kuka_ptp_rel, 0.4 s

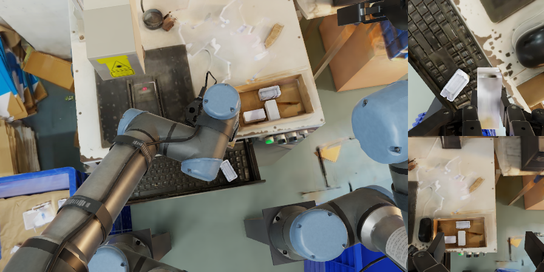R joints -79 -59 -98 -85 84 8, 382 -336 502, 47 -1 -88, 1 -100 2, 87. L joints -119 -91 -127 -51 86 -88, 292 -88 93, -2 -7 -100, 85 -53 2, 25. Camera 78 8 1013, 25 -4 -97, -17 -99 0

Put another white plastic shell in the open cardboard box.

L: PTP_REL {A1 -2.73, A2 -9.89, A3 16.69, A4 -5.31, A5 -0.23, A6 -22.84}
L: GRIP(0.2)
